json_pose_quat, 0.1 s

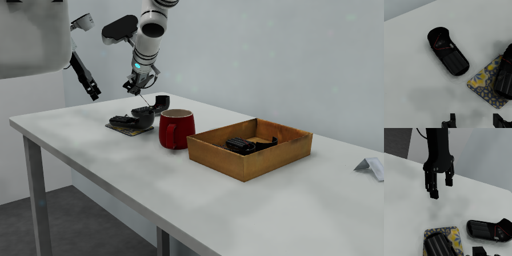R 384 166 110, 32 69 -65, 92 -7 38, 0. L 348 328 84, 37 -29 -88, -61 -80 0, 62. Camera -302 -812 362, 65 71 -29, 74 -68 0
{"right": {"position": [0.384, 0.166, 0.110], "rotation": [0.125, -0.612, -0.670, -0.402], "gripper": 0.000}, "left": {"position": [0.348, 0.328, 0.084], "rotation": [0.078, 0.919, -0.310, 0.230], "gripper": 0.062}}

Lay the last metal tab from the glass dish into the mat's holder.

{"right": {"position": [0.368, 0.186, 0.100], "rotation": [0.140, -0.551, -0.722, -0.394]}, "left": {"rotation": [0.077, 0.919, -0.310, 0.229]}}
